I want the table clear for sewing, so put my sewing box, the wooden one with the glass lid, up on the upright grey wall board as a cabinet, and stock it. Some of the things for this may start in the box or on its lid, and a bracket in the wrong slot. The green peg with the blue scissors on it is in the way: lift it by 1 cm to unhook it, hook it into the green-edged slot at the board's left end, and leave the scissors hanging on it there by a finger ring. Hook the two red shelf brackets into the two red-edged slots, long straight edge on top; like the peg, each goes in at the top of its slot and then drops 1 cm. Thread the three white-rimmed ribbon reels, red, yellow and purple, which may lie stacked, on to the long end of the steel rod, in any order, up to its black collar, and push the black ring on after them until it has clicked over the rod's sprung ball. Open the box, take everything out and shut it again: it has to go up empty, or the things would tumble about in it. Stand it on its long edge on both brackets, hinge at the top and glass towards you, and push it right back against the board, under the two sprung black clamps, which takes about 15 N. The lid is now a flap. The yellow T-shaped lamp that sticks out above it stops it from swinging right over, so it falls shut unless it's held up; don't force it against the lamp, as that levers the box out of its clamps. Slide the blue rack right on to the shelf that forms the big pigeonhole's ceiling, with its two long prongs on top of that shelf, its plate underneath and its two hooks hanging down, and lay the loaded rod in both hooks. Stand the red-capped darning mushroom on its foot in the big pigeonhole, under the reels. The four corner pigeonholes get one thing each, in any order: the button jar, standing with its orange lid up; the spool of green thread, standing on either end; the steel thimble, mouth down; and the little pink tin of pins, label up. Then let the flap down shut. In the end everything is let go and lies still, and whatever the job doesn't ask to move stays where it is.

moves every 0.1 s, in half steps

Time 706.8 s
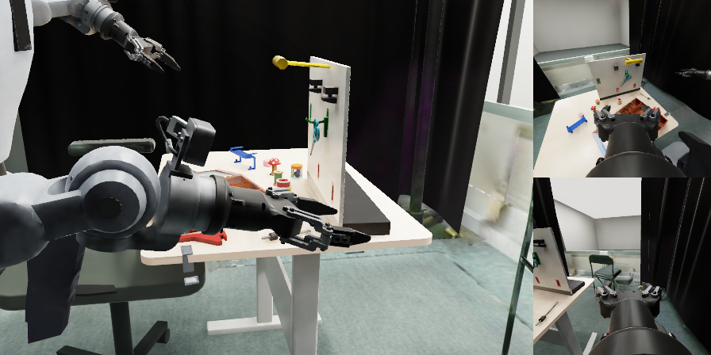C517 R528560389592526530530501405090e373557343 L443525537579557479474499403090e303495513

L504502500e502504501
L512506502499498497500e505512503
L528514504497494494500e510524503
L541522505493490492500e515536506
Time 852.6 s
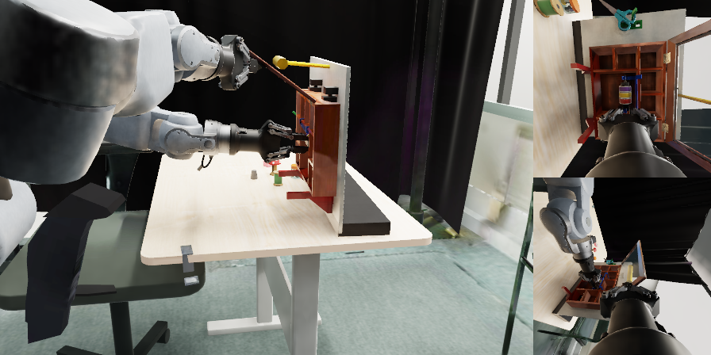C517 R496517483546513588507401512000e461511327 L528560501599507507507400501017e368540526

L499500497500500500510
L487500499500500500508
L472500500
L458502501
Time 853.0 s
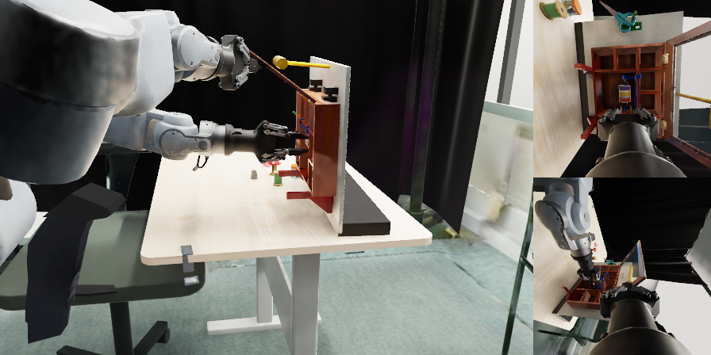C517 R496517483546513588507401512000e461511327 L524560500599507507507400501026e365539526

L452500500
L434506503506500501500
L419508509511500501500
L430526543528504507500e441450531
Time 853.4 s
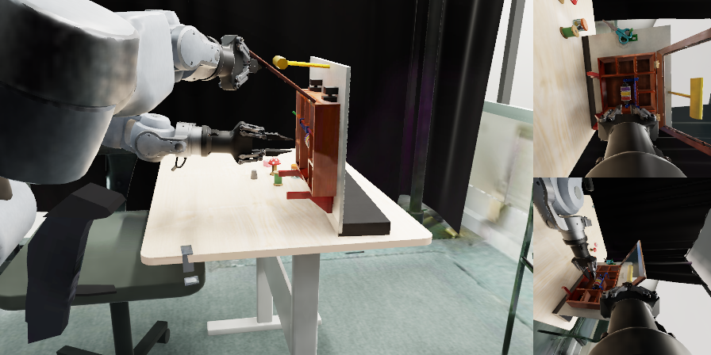C517 R496517483546513588507401512000e461511327 L511561502600507507508400494026e356532531

L447540573547506511500e461440540
L457548604558504512505
L458554605558504512505
L460554606559504513506
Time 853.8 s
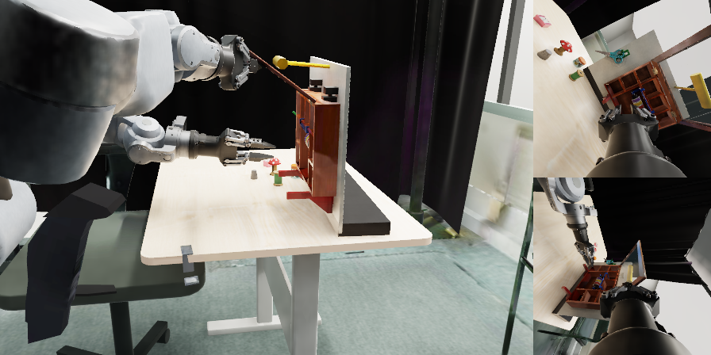C517 R496517483546513588507401512000e461511327 L502570520599511506513411456030e351520539

L460556606559504513500
L458556605559504513505e491460520
L457558607559504513500e490472510
L457556611559504513500
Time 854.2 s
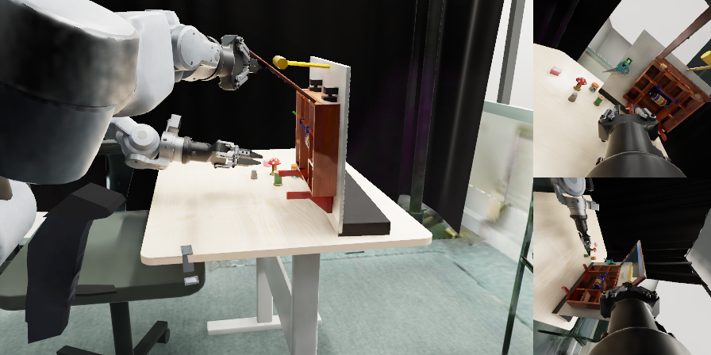C517 R496517483546513588507401512000e461511327 L494580539598516508516439422035e350512544

L459552612559504513500
L458554610559502513505
L459554608559502513505e494510494
L458552610559504513506e491522488
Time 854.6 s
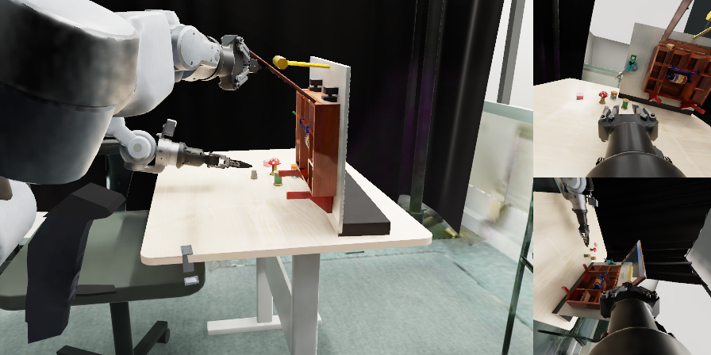C517 R496517483546513588507401512000e461511327 L487590559597520511515480403040e351510545

L457550616559502510500
L472530576534500505500
L489512531510498503500
hold
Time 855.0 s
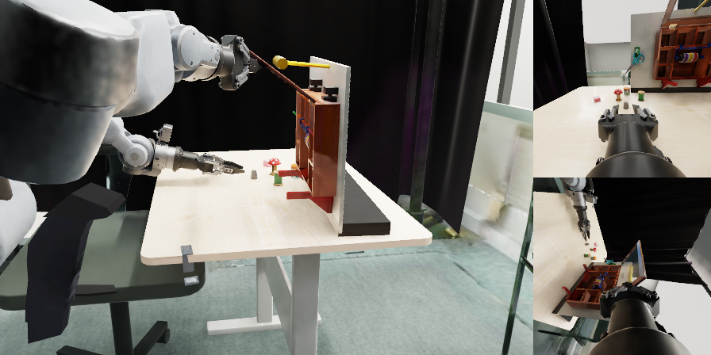C517 R496517483546513588507401512000e461511327 L482596570597521515515500401043e351512544

hold
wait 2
L514504503
L526510503
L532512504
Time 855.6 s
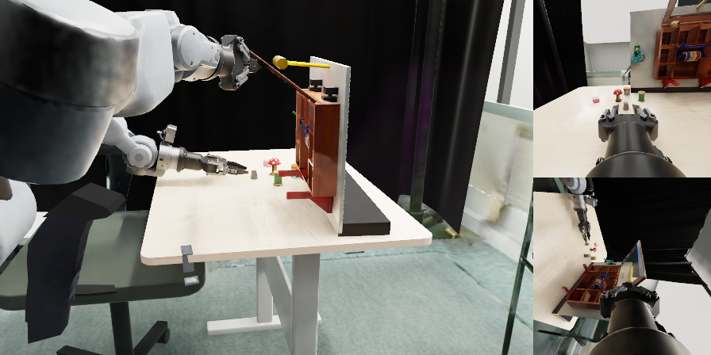C517 R496517483546513588507401512000e461511327 L485597571597522515515500401043e352515543

L532514504e508546474
L532514504498498499494e509548473
L531510511499496497494
L520504509501498498465
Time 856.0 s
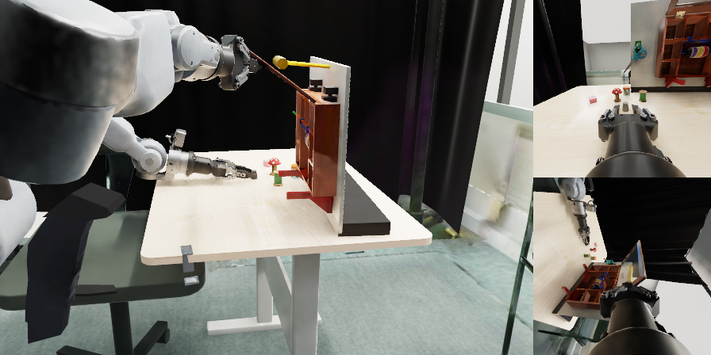C517 R496517483546513588507401512000e461511327 L491599571597521515515500401033e355522539

L507502504500500500468
L500502500500500500479
L500502500500500500489
L500502500500500500489
L500502500500500500489
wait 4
L499474497
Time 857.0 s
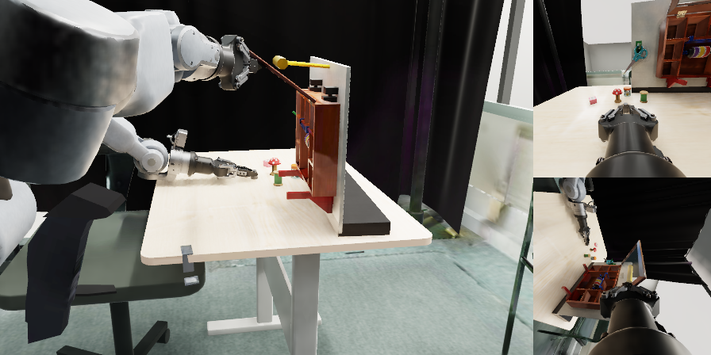C517 R496517483546513588507401512000e461511327 L492599572597521515516500401018e355521539

L499446497
L506426478
L511426453
L511438416498504499490e473466510
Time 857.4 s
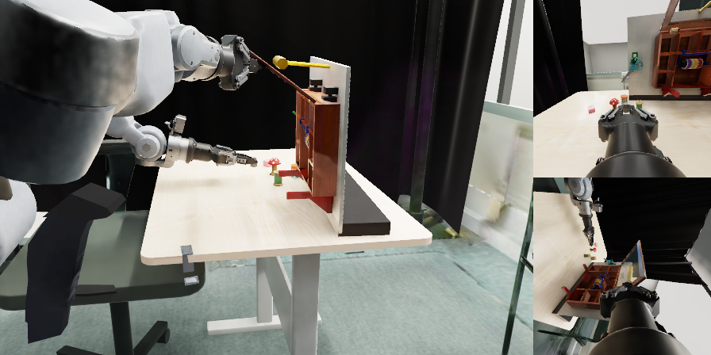C517 R496517483546513588507401512000e461511327 L492588566596522516516501401018e351513544

L514440402e476474505
L516438396499504497490
L515438393499506497490
L515438393
